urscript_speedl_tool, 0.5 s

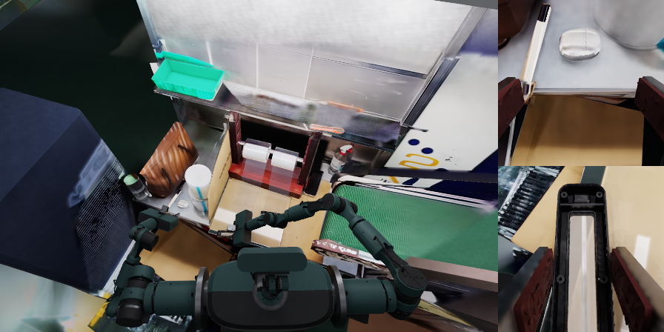R -129 1345 460, -64 76 4, 6 0 100, 31. L -405 1271 537, 21 76 61, 94 1 -33, 66. Camera 1369, -2 85 53, 100 3 0

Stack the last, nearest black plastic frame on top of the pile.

speedl(in_tool([-0.011, 0.022, -0.116, -0.05, -0.01, 0.05]), a=5) # right
rq_move(255) # right
speedl(in_tool([0.000, 0.000, 0.000, 0.00, 0.00, 0.00]), a=5) # left
rq_move(61) # left
